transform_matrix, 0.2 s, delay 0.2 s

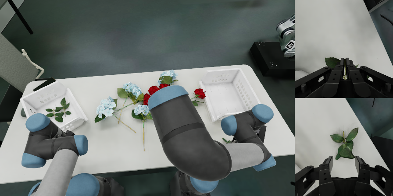R 185 -503 99, -1 0 -100, -82 57 1, 45. L 224 395 119, 0 1 -100, -87 49 0, 4. Camera -99 -19 976, 57 -4 -82, -9 -100 -2
right matrix: -0.575 -0.818 -0.007 0.185 -0.818 0.575 -0.001 -0.503 0.005 0.005 -1.000 0.099; gripper: 0.045
left matrix: -0.486 -0.874 -0.001 0.224 -0.874 0.486 0.008 0.395 -0.007 0.005 -1.000 0.119; gripper: 0.004

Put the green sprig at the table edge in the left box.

right matrix: -0.575 -0.818 -0.007 0.185 -0.818 0.575 0.000 -0.503 0.004 0.006 -1.000 0.099
left matrix: 0.031 -1.000 0.000 0.336 -1.000 -0.031 0.008 0.450 -0.008 -0.001 -1.000 0.198; gripper: 0.000
